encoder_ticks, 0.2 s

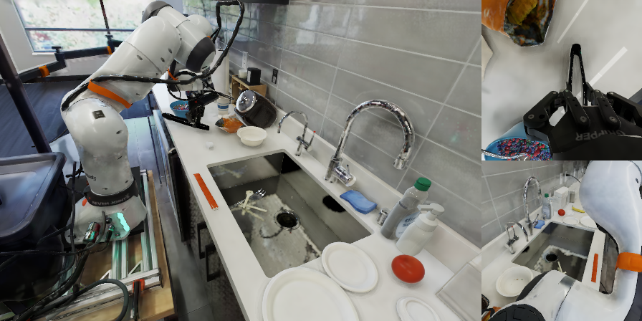R joints 19 49 43 -100 -44 133 -47, 357 553 208, 1 2 -100, -77 -63 -2, 33. Camera 132 -616 787, 32 76 -57, 93 -36 5
2263,2601,2539,909,1549,3559,1508,33

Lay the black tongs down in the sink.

2216,2527,2601,885,1604,3491,1477,0
